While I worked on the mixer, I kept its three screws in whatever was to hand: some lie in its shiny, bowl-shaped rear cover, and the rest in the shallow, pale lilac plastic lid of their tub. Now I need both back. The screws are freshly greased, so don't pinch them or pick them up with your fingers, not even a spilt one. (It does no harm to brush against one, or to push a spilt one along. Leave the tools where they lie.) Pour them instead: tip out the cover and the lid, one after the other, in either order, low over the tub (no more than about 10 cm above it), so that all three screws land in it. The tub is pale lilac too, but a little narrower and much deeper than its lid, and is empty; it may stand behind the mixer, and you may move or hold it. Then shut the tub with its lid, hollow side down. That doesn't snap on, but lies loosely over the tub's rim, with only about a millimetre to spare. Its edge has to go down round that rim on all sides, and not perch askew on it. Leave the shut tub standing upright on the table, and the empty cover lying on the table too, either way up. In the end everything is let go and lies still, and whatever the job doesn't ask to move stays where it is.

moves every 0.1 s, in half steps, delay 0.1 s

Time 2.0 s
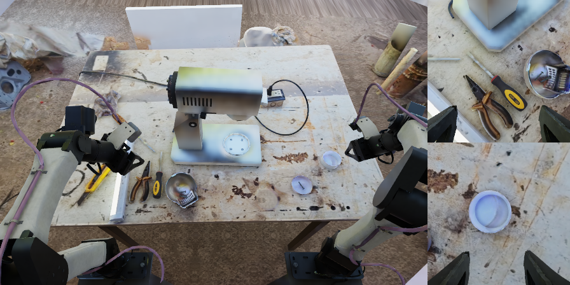C557 R611687358481592535594506534041 L437666346545581537570494429066

R519530523504486504500 L554524505513540489500
R511518519506488504500 L558524505515544487500
R505508516506490504500 L568534504515552487493
R501506510504494506500 L570538502513556487493
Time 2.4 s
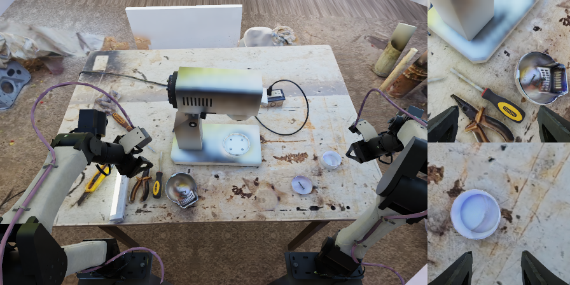C557 R615693361480592534592506539039 L444672347554579531555495417063

R496500504502496508500 L572536502515556485492
R494498504502496508500 L572534500517556483495
R496498504502498508500 L568534498517554483494
R494500502502498508500 L562530498515550483500
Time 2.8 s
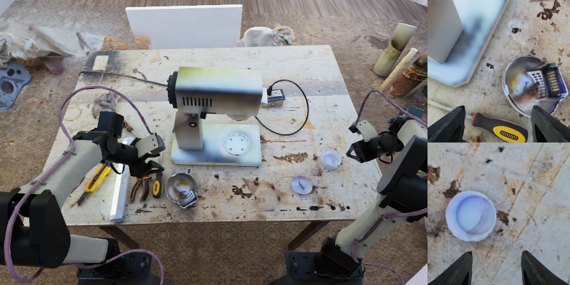C557 R615693362479592535591505541039 L454680347563575518531496405053

R494500500500500508500 L552520499513542485500
R494500498 L544514498511536487495
R496498498 L540506498511530487495
R496500498 L536500500509526486500
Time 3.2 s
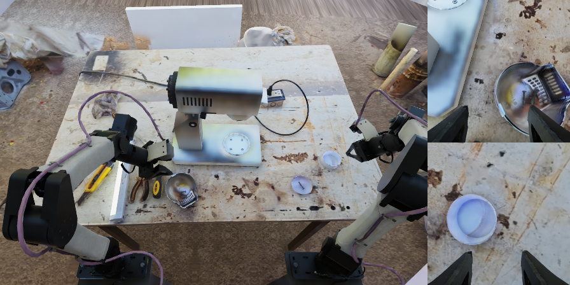C557 R615693362477591535591507542039 L460686347568573508512499401047

L532496502509522488500
L530494504507520488500
L526490503507516488500
L524492503505516488500
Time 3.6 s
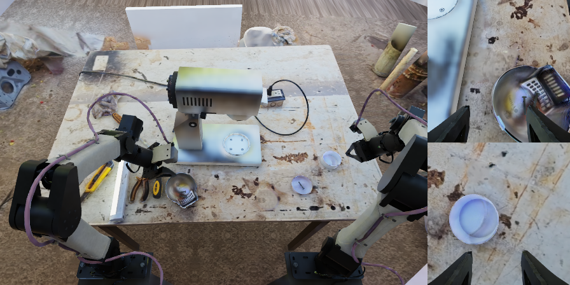C557 R615693362476590535591508542039 L463688347570571503503502400046

L524494501505516490500
L526496501503516490500
L522492501503512490500
L518488501501508490500
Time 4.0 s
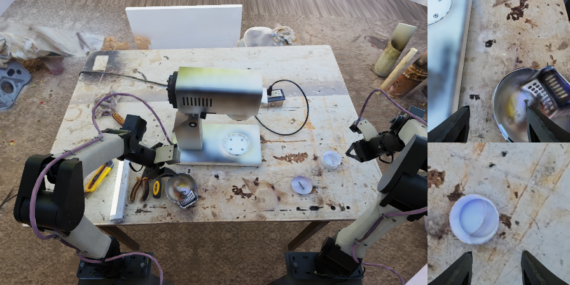C557 R615693362476590535591508542039 L465690347571571500497503400046

L514484501501506490500
L514484501501504490500
L512484501500504492500
L512486501500504492500
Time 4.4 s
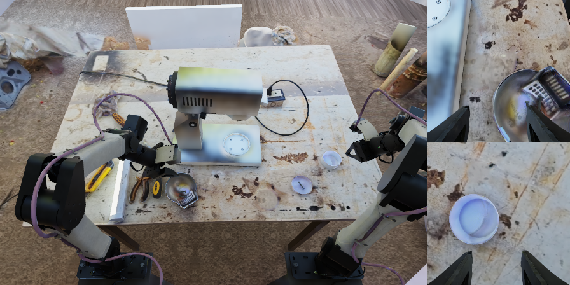C557 R615693362476590535591508542039 L466690347571570500496504400046

L510488501498504494500
L508492498498502496500
L504498494
L500500494
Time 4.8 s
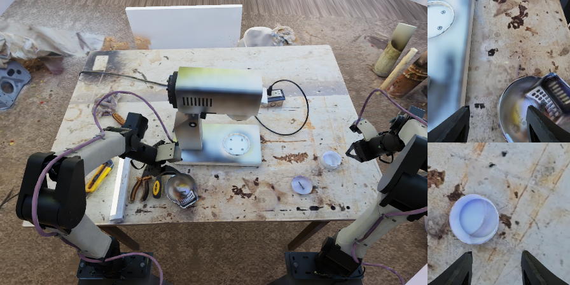C557 R615693362476590535591508542039 L467688348574568500494506400046

L498502496
L498502496
L498502498
hold
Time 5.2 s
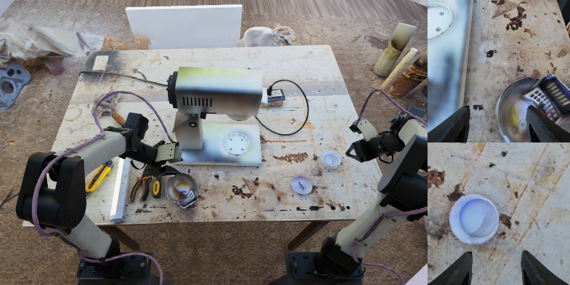C557 R615693362476591535591508542039 L467688347574567499494505400046

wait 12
R494524508 L512520499500502500500
R487548515 L526542497
R485564519 L532556498
R483566523 L534562506502502500500
R488554527 L525556515
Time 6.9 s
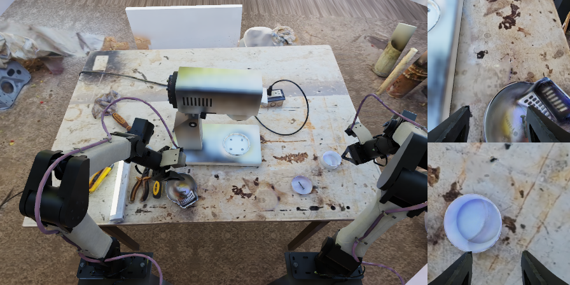C557 R613700363475591533591510541039 L471693344574567496492502400046

R492544530506500496500 L519548519506500500500
R492538528506500496500 L515544519506498500500
R491538526504500496500 L511544517
R493530522 L509538513
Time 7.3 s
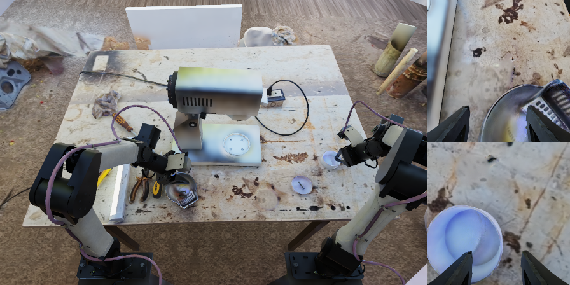C557 R611708366475591533591510541039 L473700345574567496492502400046

R495524518 L507530512
R497512512504500498488 L505520512506500500486
R498506506502500498488 L505514512504500500486
R496502504502500498493 L504512508504500502492
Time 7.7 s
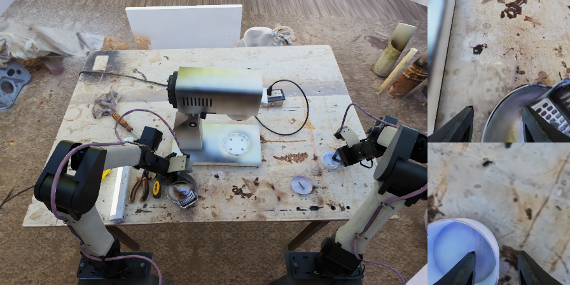C557 R610712368476591534591509541030 L474703345574567497493503400036

R496502502 L502512506
R494502502 L502512504
R496502502 L502512504
R496500502502498500487 L502510504500500502486
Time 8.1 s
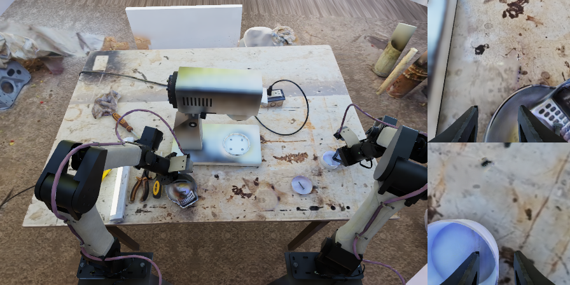C557 R610712368476591534591508541027 L475703346574567497493504400032

R498498502502500500487 L500510504500500502486
R500498502500500500492 L498506504500500502492
L498504504
L498504504
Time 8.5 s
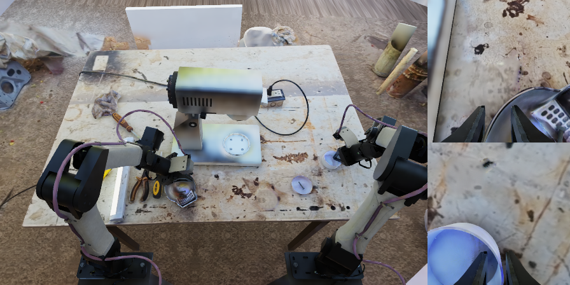C557 R610712368476591534591508541014 L475704346574567497493504400021

L498504504
R500496500500500500487 L498504502502500500479
R500496500500500500487 L498504504502500500479
R500498500500500500495 L498508502502502502482
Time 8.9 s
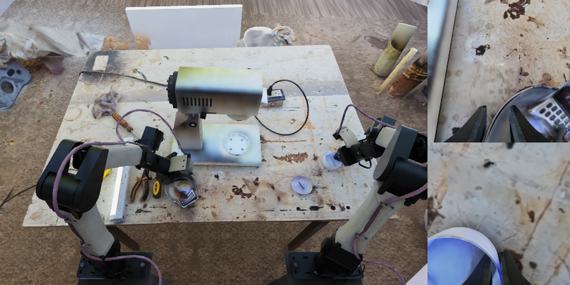C557 R610712368476591534591508541006 L475704346575567497494503400018

R502498500500500500495 L498510500502502504484
R502498500500500500495 L498510498502502504484
L498510500502502504484
R502492502 L498508500
R504488502 L498506500
R504468500 L496492498
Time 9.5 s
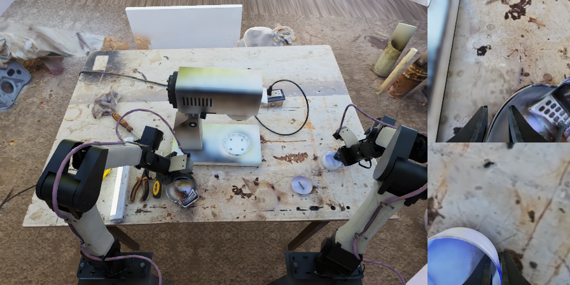C557 R610712368476591534591508541006 L475703346575566498494503400016

R506448498 L498480496
R508426498 L497460488
R508410496 L499442480502502502486
R508420498506498496495 L499432478502502500487
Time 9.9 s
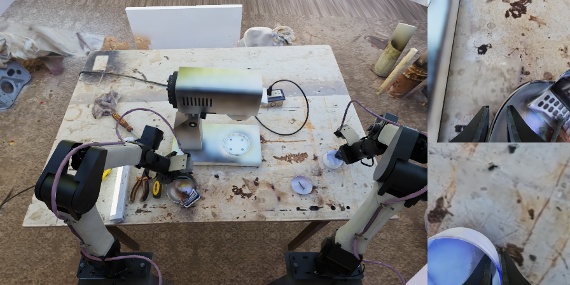C557 R610707368475591533591510541006 L474703346573569498494503400014

R504442494 L503428480502502494487
R503466490 L507436484502502492487
R502476492 L507444486500502492490
R506474496 L509446488502502492490
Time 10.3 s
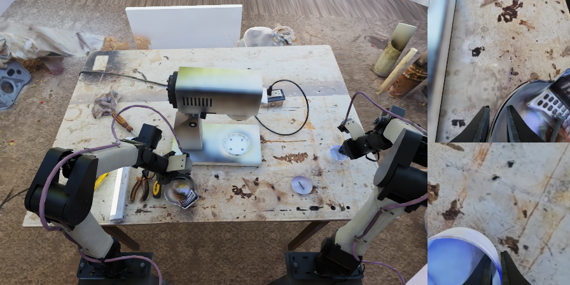C557 R610701368476591533590509542006 L473698343571570497493503400014

R510474501 L508450492502502492490
R510474503506500498495 L510446495504502492490
R510476503506500498495 L508446494504502492490
R508476504506500496495 L510444497505502490490
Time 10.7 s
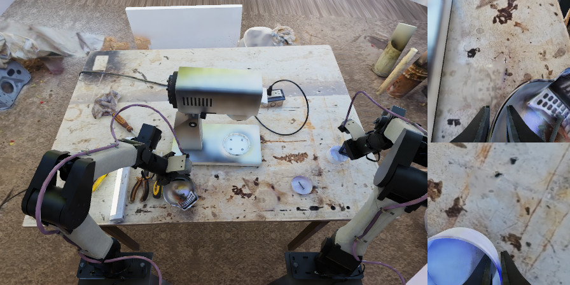C557 R610700367475591532590510542006 L473697342571571496493502400013

R508476504506500496495 L510446501505500490490
R508478504506500498495 L512450503505500490490
R506484504 L512452505507500490490
R502494502 L512452505507502490490
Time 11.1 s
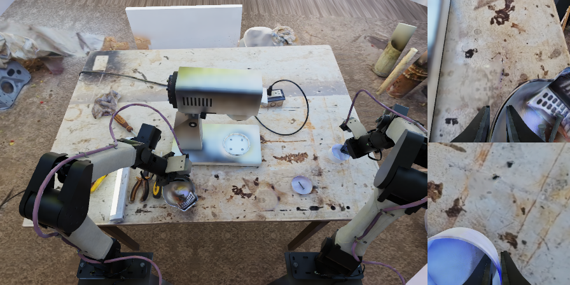C557 R611698367476591534591508542006 L473696341571571496493501400013

L512452505507502490490
R496502500 L512452505507502490490
R496502500 L512458507507502490490
R496502500 L510470505505500490490
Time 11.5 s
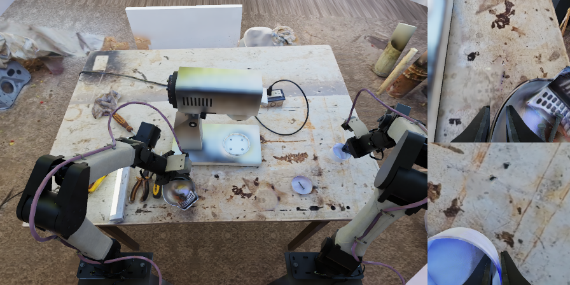C557 R611697367477591535591507542006 L473693341571570497493503400013

R496502500 L508486498498500492490
L504496496496500494490
L502498496
hold
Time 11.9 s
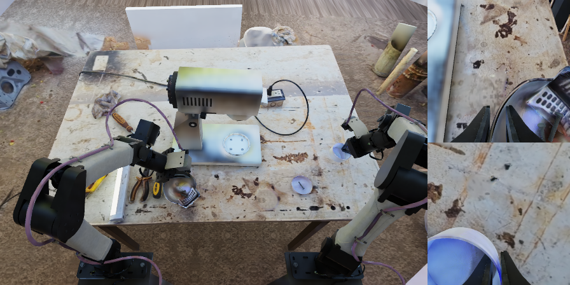C557 R611697367476591535591508542006 L474690342573568498493505400013

hold
hold
L498504500
L500504500
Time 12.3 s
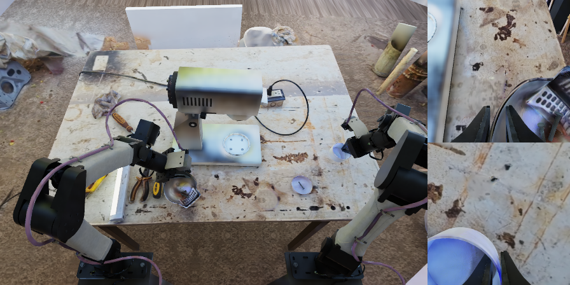C557 R611697367476591535591508542006 L475689342574567497492504400012

L500504500
hold
L498504500
hold
hold
L500504498
hold
L500504498
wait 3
R472500490500498498495
R443500481
